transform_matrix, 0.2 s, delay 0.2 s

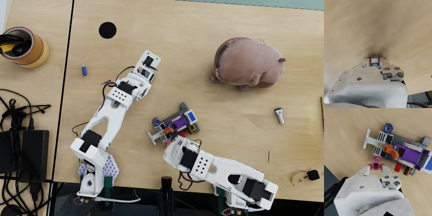R 74 -15 58, 7 17 -98, 79 -61 -5, 18. L 258 90 15, 36 -14 -92, 47 88 5, 13. Camera 101 17 669, 12 1 -99, 7 -100 0
right matrix: 0.612 0.787 0.071 0.074 0.770 -0.614 0.172 -0.015 0.178 -0.051 -0.983 0.058; gripper: 0.018
left matrix: -0.806 0.466 0.364 0.258 0.446 0.884 -0.142 0.090 -0.388 0.048 -0.920 0.015; gripper: 0.013

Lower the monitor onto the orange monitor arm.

right matrix: 0.615 0.786 0.053 0.070 0.776 -0.616 0.135 -0.013 0.139 -0.042 -0.989 0.060; gripper: 0.029
left matrix: -0.805 0.468 0.365 0.258 0.448 0.882 -0.142 0.091 -0.388 0.049 -0.920 0.013; gripper: 0.005
